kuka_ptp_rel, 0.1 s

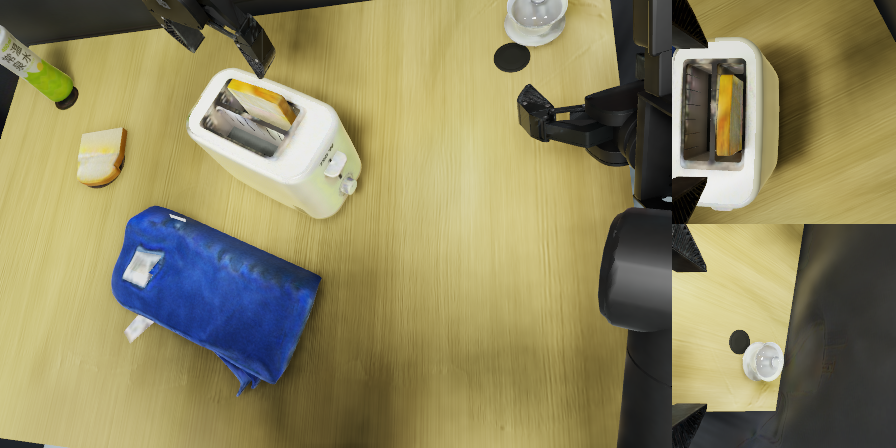R joints 4 -19 -20 -138 -2 77 36, 476 -331 214, 77 21 -60, 25 -97 -2, 108. L joints -102 11 -107 -48 162 79 57, 506 71 249, 1 1 -100, -43 -90 -2, 106. Camera 147 -209 712, 29 26 -92, 8 -96 -25

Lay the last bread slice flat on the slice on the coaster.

L: PTP_REL {A1 1.51, A2 -0.07, A3 0.93, A4 0.17, A5 -2.67, A6 -0.46, A7 -1.24}
L: GRIP(103.0)
